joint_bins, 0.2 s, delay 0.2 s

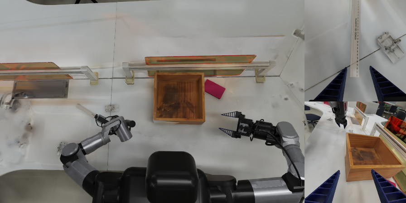R joints -20 -91 51 -81 2 -69 -53, 312 -302 233, 25 91 -34, 96 -17 24, 71. L joints -33 55 -55 -111 25 95 -35, 326 343 54, 23 48 -84, 90 -44 -1, 53. Camera 139 -10 1406, 24 6 -97, 1 -100 -6

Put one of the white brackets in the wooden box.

128 128 128 128 128 128 128 178 113 112 133 160 130 134 124 179
